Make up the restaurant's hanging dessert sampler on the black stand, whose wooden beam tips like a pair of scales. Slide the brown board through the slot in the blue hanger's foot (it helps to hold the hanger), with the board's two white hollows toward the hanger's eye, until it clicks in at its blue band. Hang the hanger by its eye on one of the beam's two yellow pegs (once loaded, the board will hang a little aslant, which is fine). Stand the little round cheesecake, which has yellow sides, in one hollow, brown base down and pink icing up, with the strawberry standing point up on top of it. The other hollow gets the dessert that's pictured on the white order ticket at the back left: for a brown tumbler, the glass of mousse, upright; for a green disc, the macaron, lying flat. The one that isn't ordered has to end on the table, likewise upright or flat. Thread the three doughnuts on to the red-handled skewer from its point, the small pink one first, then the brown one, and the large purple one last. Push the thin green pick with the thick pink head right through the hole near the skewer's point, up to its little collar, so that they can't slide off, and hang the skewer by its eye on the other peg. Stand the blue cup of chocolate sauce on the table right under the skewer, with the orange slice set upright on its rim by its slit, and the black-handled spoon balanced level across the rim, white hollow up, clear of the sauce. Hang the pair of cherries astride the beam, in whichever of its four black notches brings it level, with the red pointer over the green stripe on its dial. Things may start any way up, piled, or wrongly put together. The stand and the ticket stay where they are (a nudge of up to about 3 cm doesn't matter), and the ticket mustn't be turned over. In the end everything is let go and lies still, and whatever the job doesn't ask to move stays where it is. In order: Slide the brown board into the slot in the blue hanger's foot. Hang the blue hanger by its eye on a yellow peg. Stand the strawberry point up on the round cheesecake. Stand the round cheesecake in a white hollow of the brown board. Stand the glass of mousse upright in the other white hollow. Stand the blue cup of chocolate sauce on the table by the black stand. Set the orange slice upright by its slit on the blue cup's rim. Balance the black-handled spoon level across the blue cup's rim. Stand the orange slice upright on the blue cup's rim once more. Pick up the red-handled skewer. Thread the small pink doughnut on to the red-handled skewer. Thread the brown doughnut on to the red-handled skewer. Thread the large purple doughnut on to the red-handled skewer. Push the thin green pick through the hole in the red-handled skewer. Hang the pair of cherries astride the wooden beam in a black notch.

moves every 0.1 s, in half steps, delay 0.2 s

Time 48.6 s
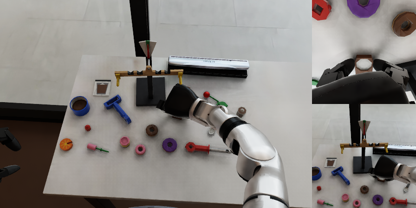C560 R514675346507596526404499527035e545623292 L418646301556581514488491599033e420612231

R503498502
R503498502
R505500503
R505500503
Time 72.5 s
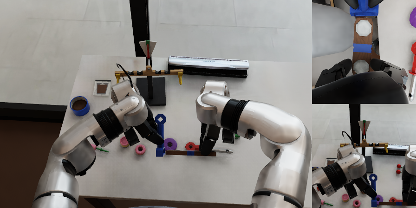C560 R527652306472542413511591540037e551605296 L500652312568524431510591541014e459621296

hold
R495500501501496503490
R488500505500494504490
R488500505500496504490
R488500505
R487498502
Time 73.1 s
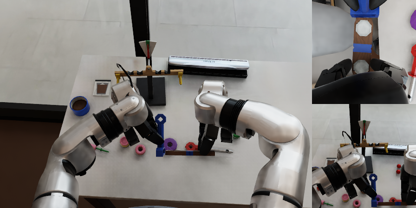C560 R526652307474541413509591540037e550605296 L500652312568524431510591541014e459621296

R484500500
R483500502
R487500499
R500500500500500500490
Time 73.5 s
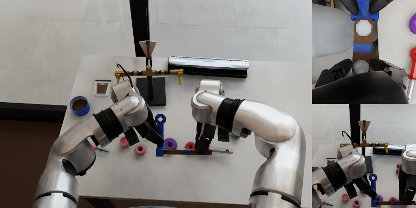C560 R525652307474542413509591541037e549605296 L500652312568524431510590541014e459621296

R500500500 L504498498
hold
hold
R504500500
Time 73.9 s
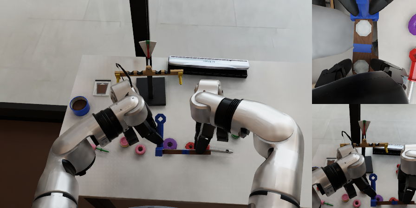C560 R524652307474542413509591541037e548605296 L499652312568525431509590542014e459621296

R510498499
R514498499
R513500498
R507500500 L496502502
R504502500 L496502502
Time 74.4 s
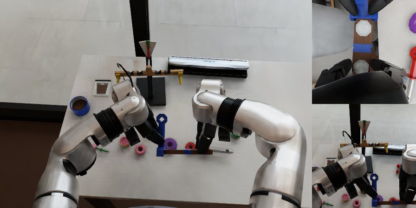C560 R525652307474542413509591541037e549605296 L500652312568523431511591541014e460621296

R503502499 L496502502
L496502502
L496502502
L497502501
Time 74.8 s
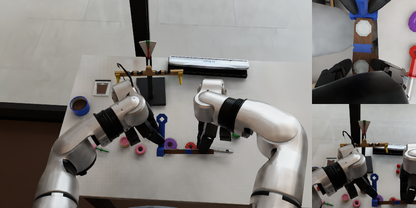C560 R526652307474542413509591541037e549605296 L500652312568524431511591541014e460621296

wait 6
R498494496501502503490
R497490494501504505490
R495490492501504505490
R487494495
R482498499
R479498499
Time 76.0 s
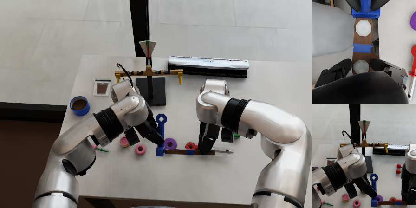C560 R526651307472542414508591542037e551604295 L500652312568524431510590541014e460621296

R478498501
R486496501
R487496502
R491496499
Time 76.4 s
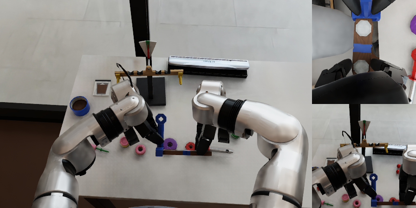C560 R524651307472543414509590542037e549605296 L499652312568524431510590541014e459621296

R491496499
R493494500
R493494500
R493494500
